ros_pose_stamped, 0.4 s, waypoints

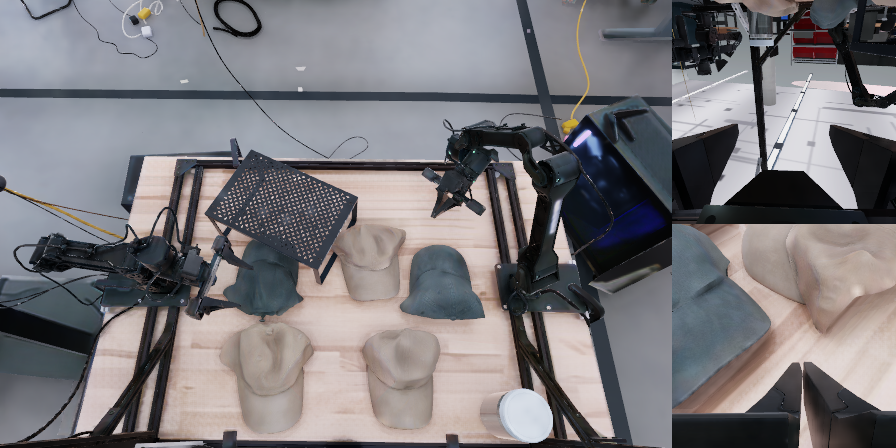R 179 -240 76, -62 56 -55, 72 69 -12, 0. L -55 223 190, -25 -97 0, 97 -25 0, 80. Camera -305 18 1029, 43 0 -90, 1 -100 0
right_pose: {position: {x: 0.1793, y: -0.2399, z: 0.0756}, orientation: {x: -0.373, y: -0.796, z: -0.137, w: 0.456}}
right_gripper: {position: 0.0000}
left_pose: {position: {x: -0.0552, y: 0.2234, z: 0.1904}, orientation: {x: 0.559, y: 0.431, z: -0.559, w: 0.435}}
left_gripper: {position: 0.0798}

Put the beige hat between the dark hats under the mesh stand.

right_pose: {position: {x: 0.1617, y: -0.1740, z: 0.0245}, orientation: {x: -0.321, y: -0.858, z: -0.115, w: 0.384}}
right_gripper: {position: 0.0485}
left_pose: {position: {x: -0.0552, y: 0.2234, z: 0.1906}, orientation: {x: 0.560, y: 0.430, z: -0.559, w: 0.435}}
